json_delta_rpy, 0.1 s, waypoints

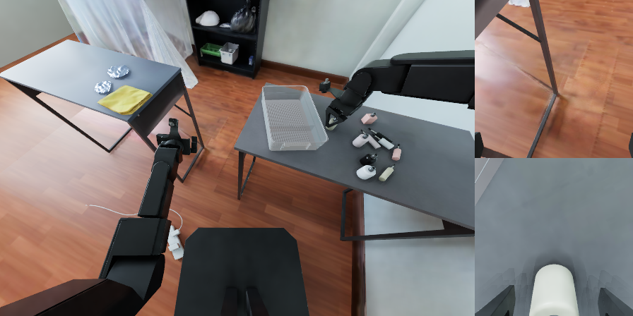R 612 -326 32, 1 0 -100, 63 -77 0, 55. L 610 259 -72, 85 7 -52, 1 -99 -13, 99. Base. Camera 218 25 439, 50 0 -87, 0 -100 1

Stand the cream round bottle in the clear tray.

{"right": {"position": {"x": -1.2, "y": -0.3, "z": -2.0}, "rotation": {"roll": 0.0, "pitch": -0.4, "yaw": -0.3}, "grip": 0.56}, "base": {"forward": -0.1, "left": 0.0, "turn_left": 0.0}}
